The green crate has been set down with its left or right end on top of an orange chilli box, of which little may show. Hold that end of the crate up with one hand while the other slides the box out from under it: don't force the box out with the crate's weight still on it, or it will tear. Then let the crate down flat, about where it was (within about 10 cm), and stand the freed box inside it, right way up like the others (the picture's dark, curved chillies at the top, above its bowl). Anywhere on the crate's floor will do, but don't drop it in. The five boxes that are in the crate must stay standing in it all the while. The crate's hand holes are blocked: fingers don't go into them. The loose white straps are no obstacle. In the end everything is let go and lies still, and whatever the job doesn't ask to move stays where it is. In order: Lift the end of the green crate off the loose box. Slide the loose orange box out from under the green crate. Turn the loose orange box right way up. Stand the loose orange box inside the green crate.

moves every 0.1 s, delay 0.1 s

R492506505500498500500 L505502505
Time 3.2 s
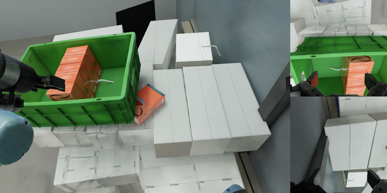C553 R596615337502588548400498507087 L415617350504589545400502506087

R484511510500496500500 L509504509499500500500
R469523521499492500500 L518507518498500499500
R461530528499490500500 L523509523497500499500
R451537534499488499500 L532511531496501498493
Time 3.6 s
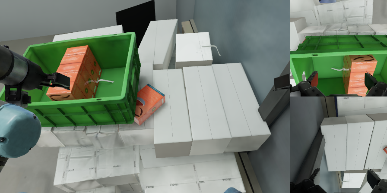C553 R589620341499588548400498501087 L419619354505590544400502506087

R449538534499488499500 L535513534496501498493
R446539535499487499495 L538514537496501498490
R447539535499487500495 L538515537496500498500
R447539535499487500493 L538514538496500498494
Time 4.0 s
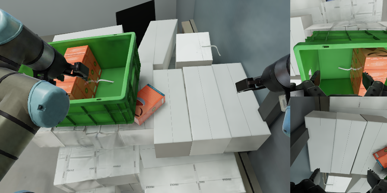C553 R570634353493588546401499485085 L431624367507592539400505507079

R447539535499487500500 L538514538496500498500
R447540535499487499500 L538514537496501499494
R447540535499487499500 L538515537496501499500
R447540535499487499500 L538515537496501498493
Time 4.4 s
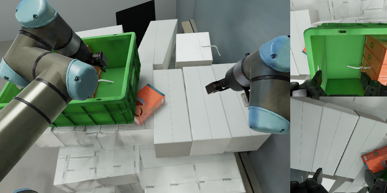C553 R550648365486589544405500469080 L444629381509594534401507507073

R447539536499487500500 L539514538496500498500
R447538536499487500495 L539514537496501498493
R447539536499487500495 L538514537496501498500
R447539535499487499494 L534514533496501498495
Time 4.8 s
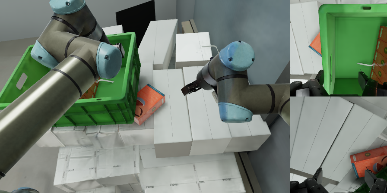C553 R531662377480589540411500454078 L457635395512595529401510507066

R447539535499487499500 L530511530496500498500
R447538535499487499500 L523509522
R447538536499486500500 L517506517
R449537534499487500500 L509503508
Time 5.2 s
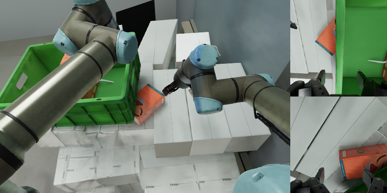C553 R512676389474590535420500441074 L467639405514596525401512507063

R451536533499487499500 L504501504
R461528525499491499500
R471521519500493500500
R486511508500497500500
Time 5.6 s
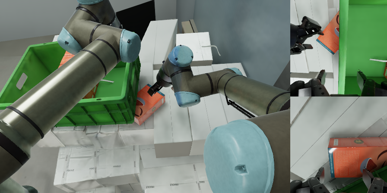C553 R495687400471591530429500430074 L468639407514596525401513507063

R493505504
hold
hold
hold
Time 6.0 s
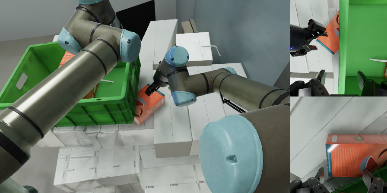C553 R493689401470591530430500429074 L468639407514596525401513507063

hold
L500508502
L500517503
L501529506499500500494
L502533507499499500494
L503532508499499500477
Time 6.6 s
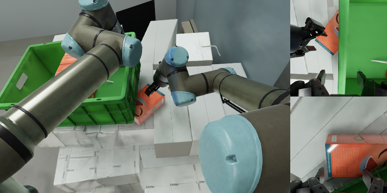C553 R492689401470591530430500429074 L469646408514596525401513507060

L503527507500500500482
L501515504500500500460
L500506502500500500460
L499499500500500500461
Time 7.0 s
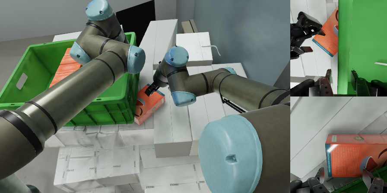C553 R492689401470591530430500428074 L470654410514596525401513507032

L499499500500500500476
L500499500500500500480
L500499500500500500480
L496491500500500498480
L492483501499500496490
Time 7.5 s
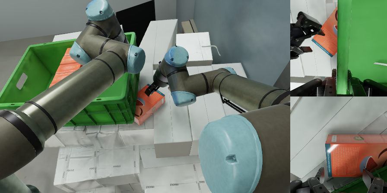C553 R492689401470591530430500428074 L469654410514596525401512507020

L487473502499500494490
L485468503500500494490
L483466503501500494490
L483466504501499494490
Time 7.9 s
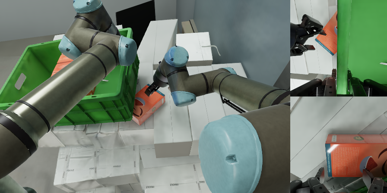C553 R492689401470591530430500428074 L465646410520595523402519507020

L482467504500499493490
L481467504500499493490
L481468503500500493490
L480468503501500494490
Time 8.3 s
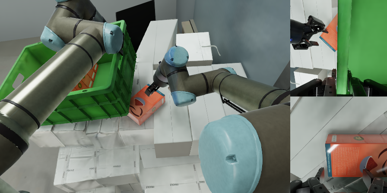C553 R492689401470591530430500428074 L459636410528593523404527506020

L482471503501500495490
L483473503501500495490
L489483503500500497490
L494490502
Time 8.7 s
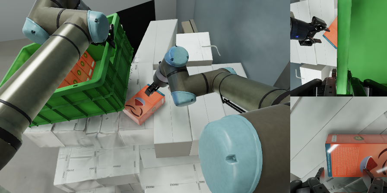C553 R492689401470591530430500428074 L454627411534591523406533507020

L499497501
L499497501
L499497501
L499497501
L499497501
L499498501
L499498501
L500498501
L500498501
L500498501
L499498501
R497503510499499500500 L499498501
R493507521497499500500 L500498501
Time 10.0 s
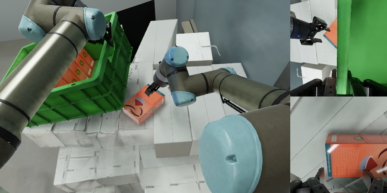C553 R492689401470591529430500428074 L453626411534591522406534506020

R486513541495499500500 L500498501
R482517552493499500500 L499498501
R479521561492498500500 L499498501
R478522560491498500500 L499498501
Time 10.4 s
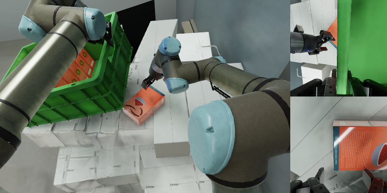C553 R487694416470593523431496427074 L453626411534591522406534506020

R473527536494498500500 L500498501
R469530511496499500500 L500498501
R469531485 L500498501
R473527479 L500498501
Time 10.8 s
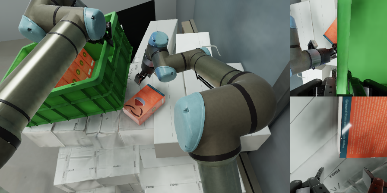C553 R476704426470594516433491426074 L453626411534591522406534506020

R478522477
R481519479
R489511488
R496506494
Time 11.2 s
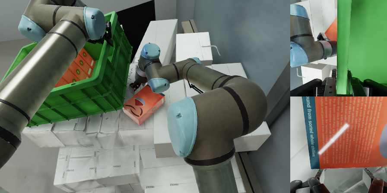C553 R469711419470594515433490426074 L453626411534591523406534506020

hold
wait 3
R503499499
R504498497
R508496494500501500500
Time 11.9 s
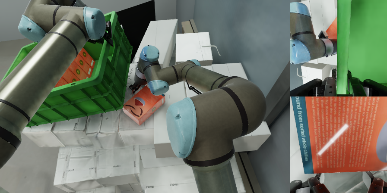C553 R469712418470594515433490427074 L453625411534591523406534507020

R510493493500502500500
R516494491499505499500
R519495490498507497500
R524496486496509493500
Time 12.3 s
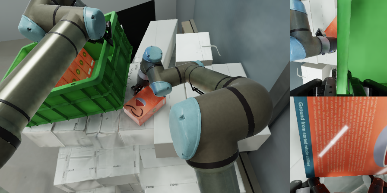C553 R473711415471595515430490429074 L453625411534591523406534507020

R527497484493510489500
R529497481491512487500
R528497480489512486500
R527496478490511488500
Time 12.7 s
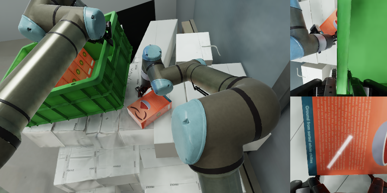C553 R483711410486599510420495440074 L453625411534591523406534507020

R525495478490510489500
R523495478494511493500
R522495478496511496500
R521495477499511499500
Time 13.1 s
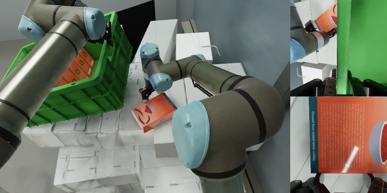C553 R493710402499600500412500452074 L453625411534591523406534507020

R521496477500511500500
R520496477501511500500
R520497476500511500500
R518497475500510500500
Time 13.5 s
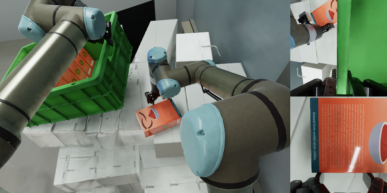C553 R500710394500600500406500465074 L453625411534591523406534507020

R517498475500511500500
R516497474501511500500
R516497474500511500500
R515497472500510500500
